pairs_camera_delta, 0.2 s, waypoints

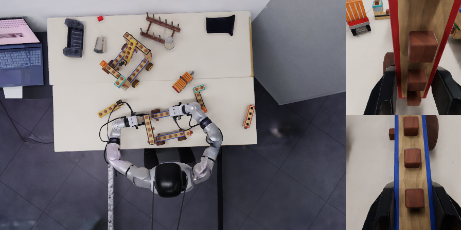R -10 -12 1450, -69 16 70, -20 -98 3, 31. L -141 17 1427, 94 -21 28, 22 97 -2, 31. Camera 1505, 0 -5 -100

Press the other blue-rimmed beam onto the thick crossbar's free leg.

R: position x=+2 y=+1 z=+0 rotation rx=-0.2 ry=-0.6 rz=-0.9 grip=-31 | L: position x=+0 y=+0 z=+0 grip=-31
